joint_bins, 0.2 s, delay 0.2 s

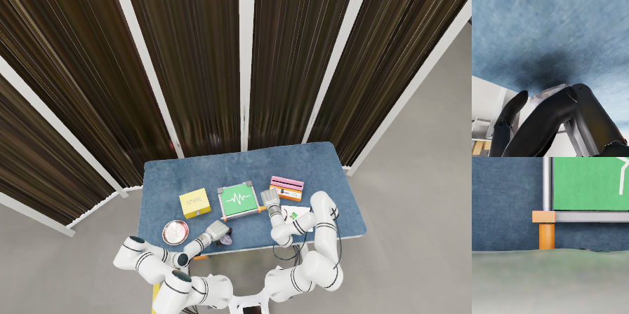R joints 63 -91 16 -117 -5 94 -73, 387 -149 87, -2 20 -98, 99 15 1, 44, tips -20 92 116, -35 127 136, -30 86 77, -42 85 60, -61 80 54. L joints -38 -87 -2 -104 66 42 43, 254 88 15, -37 -36 -86, 71 -70 -1, 60, tips 13 85 124, 34 135 144, 31 83 84, 45 84 68, 61 80 58. Camera -95 34 1296, 55 -3 -83, -10 -99 -3

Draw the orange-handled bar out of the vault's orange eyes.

127 125 125 133 125 126 130 100 128 128 128 128 128 128 128 128 128 128 128 128 128 128 128 128 128 128 128 128 128 128 166 128 128 128 128 128 128 128 128 128 128 128 128 128 128 128
